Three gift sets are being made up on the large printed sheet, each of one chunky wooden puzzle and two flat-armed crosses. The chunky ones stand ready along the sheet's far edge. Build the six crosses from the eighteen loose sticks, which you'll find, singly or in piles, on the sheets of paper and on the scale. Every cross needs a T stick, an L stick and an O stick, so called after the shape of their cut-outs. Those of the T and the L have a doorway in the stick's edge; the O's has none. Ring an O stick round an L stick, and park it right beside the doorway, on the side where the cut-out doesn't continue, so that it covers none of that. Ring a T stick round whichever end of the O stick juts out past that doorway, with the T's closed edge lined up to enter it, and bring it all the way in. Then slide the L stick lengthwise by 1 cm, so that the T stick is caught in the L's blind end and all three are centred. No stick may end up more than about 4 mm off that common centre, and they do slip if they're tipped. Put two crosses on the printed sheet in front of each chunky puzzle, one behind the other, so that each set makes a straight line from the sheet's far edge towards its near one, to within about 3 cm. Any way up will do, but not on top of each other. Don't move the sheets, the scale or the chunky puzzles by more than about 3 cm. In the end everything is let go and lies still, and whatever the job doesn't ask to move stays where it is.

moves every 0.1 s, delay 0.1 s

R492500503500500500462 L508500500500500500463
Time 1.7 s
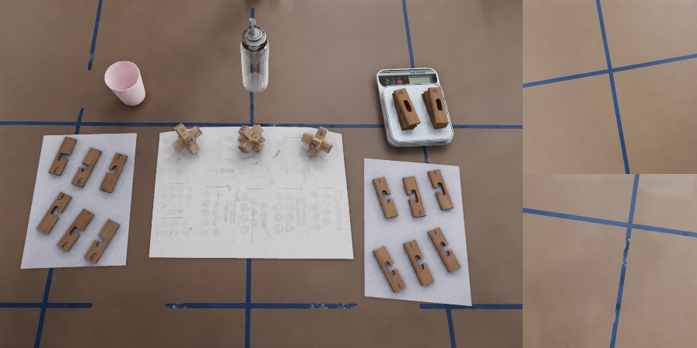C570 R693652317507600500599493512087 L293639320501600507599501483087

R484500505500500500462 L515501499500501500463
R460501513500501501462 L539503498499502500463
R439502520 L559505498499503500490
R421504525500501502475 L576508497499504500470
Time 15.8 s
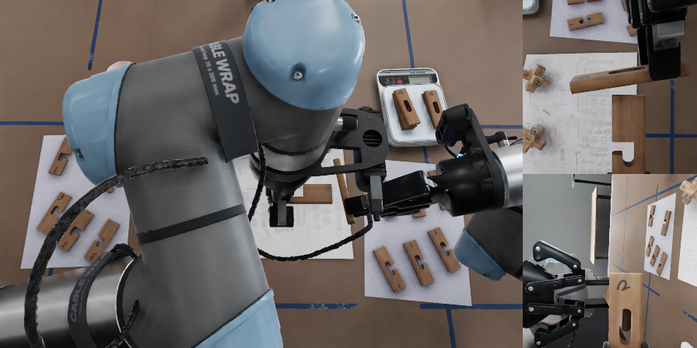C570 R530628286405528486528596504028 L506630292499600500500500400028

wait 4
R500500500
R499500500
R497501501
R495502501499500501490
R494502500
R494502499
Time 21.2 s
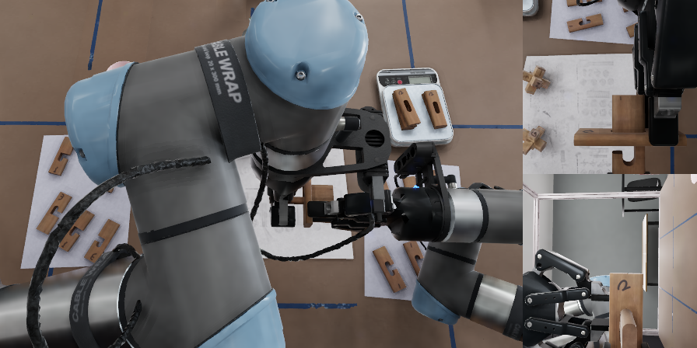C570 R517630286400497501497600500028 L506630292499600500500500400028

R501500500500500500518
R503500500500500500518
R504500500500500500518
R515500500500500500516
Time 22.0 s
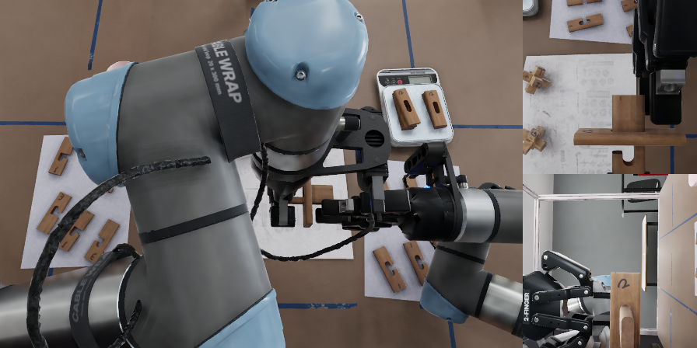C570 R522630286400497501497600500046 L506630292499600500500500400028

R568513511503500466500 L500500500500501500490
R574525515504499453500 L501500502500509500490
R579534518504499444500 L501500504500517499490
R580547519504498439500 L502500508499528499490
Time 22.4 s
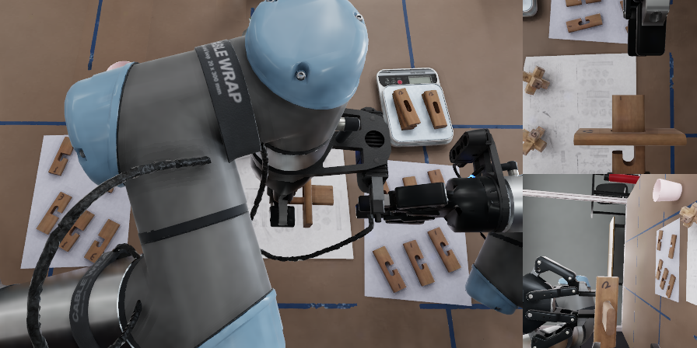C570 R537634289403522501523597503046 L506630292499600500497500400028

R581555519503497438500 L503499510499537499490
R583570519502496437500 L504500512499544499490
R585582519501496436500 L505499513499550499490
R587599519501495434500 L507499514499553499490
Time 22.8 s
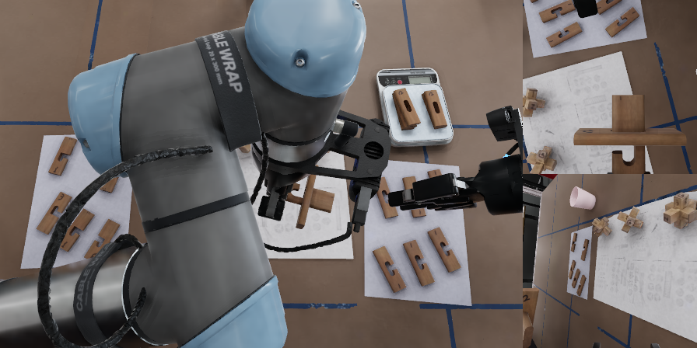C570 R555647294426567502567574507046 L507630294500600499470499405028

R590614520501494431500 L509499513499555499490
R585613517500494436500 L510499512500554499490
R578609514499494442500 L511499511500553499490
R560583508499495456500 L512499510500553499490
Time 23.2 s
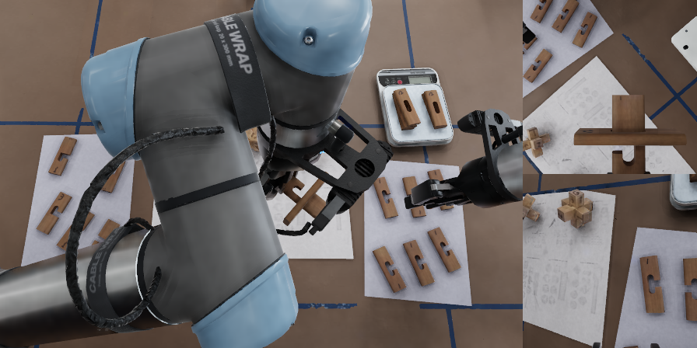C570 R573671300468595502594532510046 L509630297500600498431499427028

R542557504499496470500 L513500509500554499490
R524533501499497482500 L514500507499553499490
R512517500499498491500 L514499505499551499490
R506509500500499495500 L512499504500543499490
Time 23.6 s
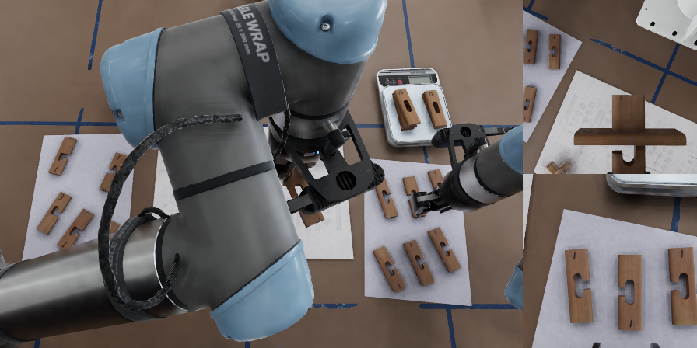C570 R585687302497600500599503513046 L512630300500600498407499465028

R502504499 L511499502500535499490
R501502499 L507499502500524499490
L505499501500515500490
L503500500500508500490
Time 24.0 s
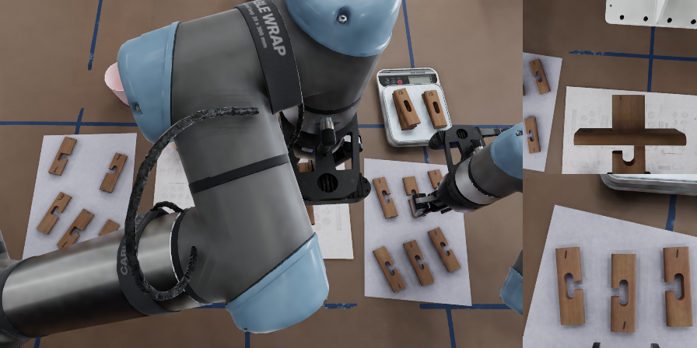C570 R586689302500600500599500513046 L514630300500600498400500495028

L502500500500504500490
hold
hold
hold
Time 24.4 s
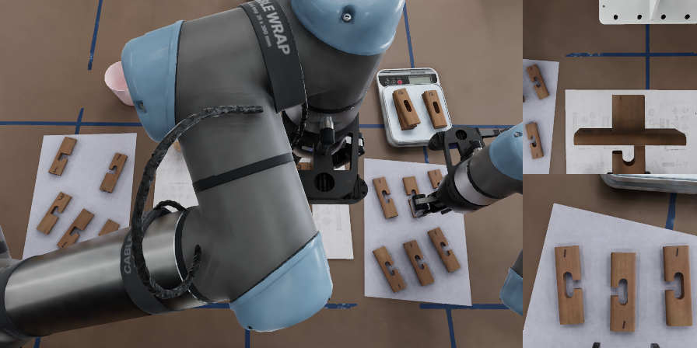C570 R586689302501600500599499514046 L515630300500600498400500500028

hold
R500502502
R499504504
R499513509
R499522513
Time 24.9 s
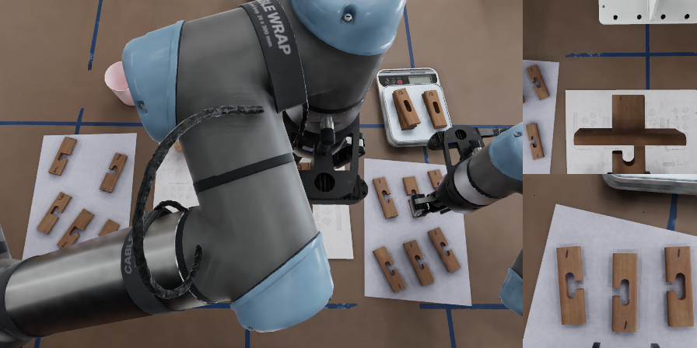C570 R586689302500600501599500514046 L515630300500600498400500500028

R500529515
R500533515
R500531512
R501527509
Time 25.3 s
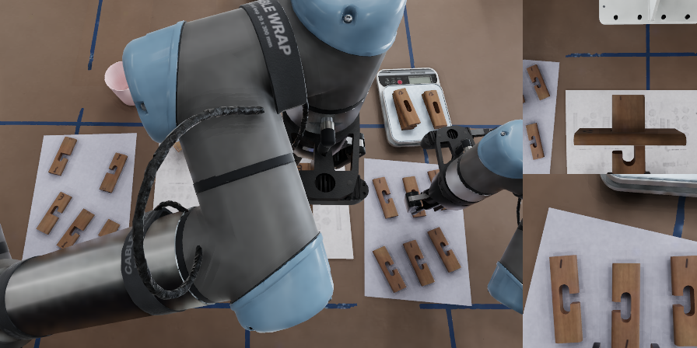C570 R585695305500600501599500514046 L515630300500600498400500500028

R501521505
R501515503
R501510501
R501506501
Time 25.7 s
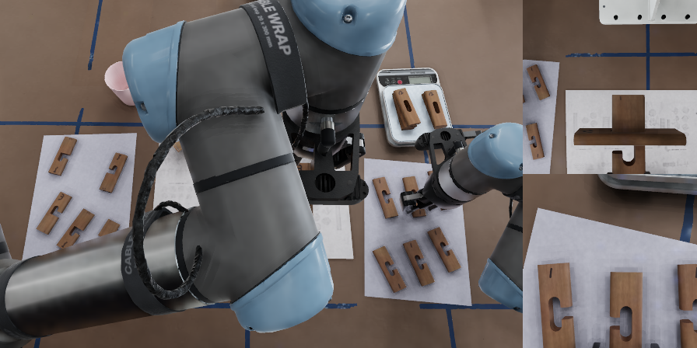C570 R585700306500600501599500514046 L515630300500600498400500500028

R501504500499501500460
R501502500499501500460
R501502500499500500460
hold
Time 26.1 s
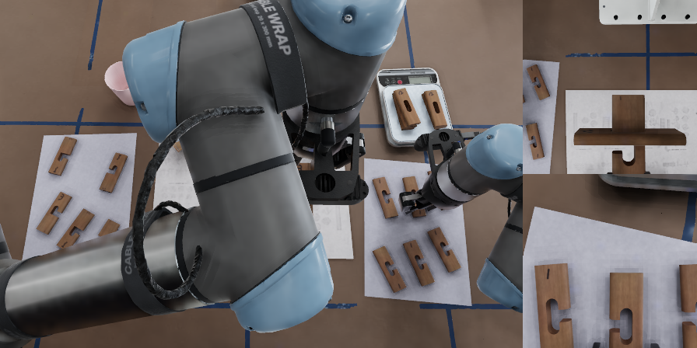C570 R585701306500600500599500513039 L515630300500600498400500500028

R501500501500500500467
R501500501500500500472
R501500501500500500472
R501500501500500500472
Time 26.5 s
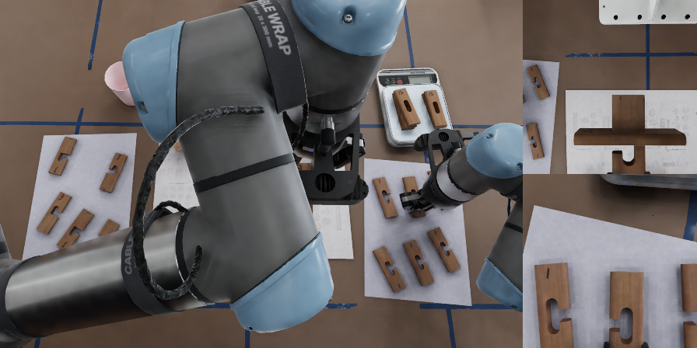C570 R585701306500600499599500513028 L515630300500600498400500500028

R501494501
R501489501
R495468499500495504490
R489448497499489509490
R476422492498476521490
R464402489497464531490
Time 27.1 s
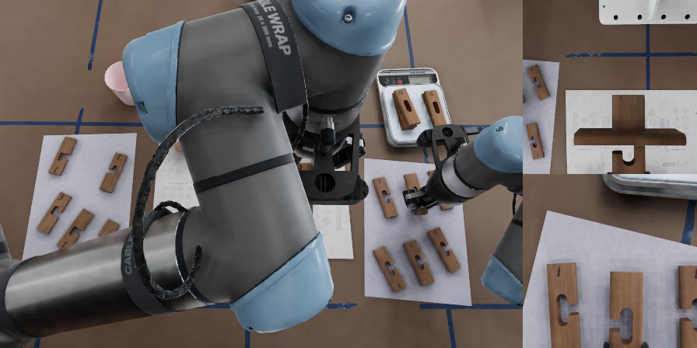C570 R584695306497600499598503517028 L515630300500600498400500500028

R453392485500453541490
R447387483503447547490
R444391481510445552490
R443396480514445555490
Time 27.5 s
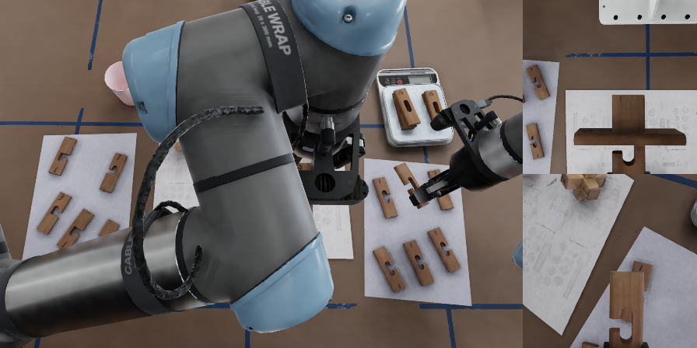C570 R573671304468594491581532548028 L515630300500600498400500500028

R444410481520449556490
R458432483518461545490
R459441483521464546490
R470457486517473536490
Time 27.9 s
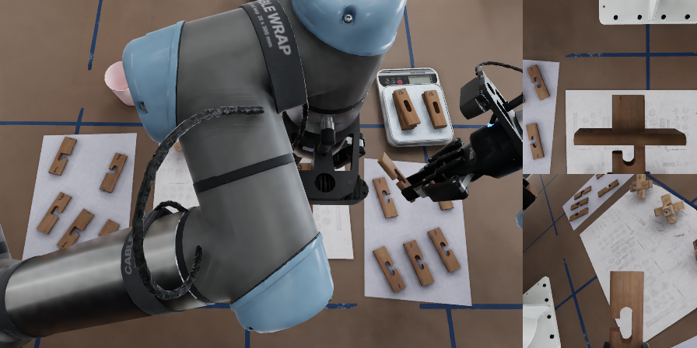C570 R559649300435574482536550579028 L515630300500600498400500500028

R465461485522474542490
R460463484527474547490
R453469483531476552490
R448474481533478554490
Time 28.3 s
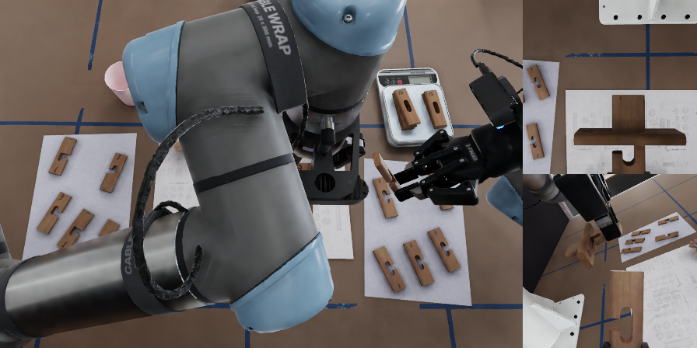C570 R552640298420555477504543590028 L515630300500600498400500500028

R447482480527484545490
R448489480521489535490
R457495483513493523490
R464499487507496513490
